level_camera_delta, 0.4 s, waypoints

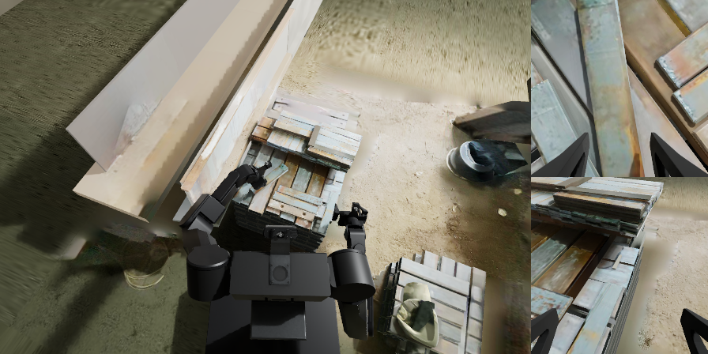R 378 1179 531, 3 35 93, 100 1 -3, 99. L -10 1228 689, 39 88 26, 54 1 -84, 50. Camera 1288, 1 86 50, 100 -1 0

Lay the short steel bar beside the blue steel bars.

R500500500 L440506516499455499499
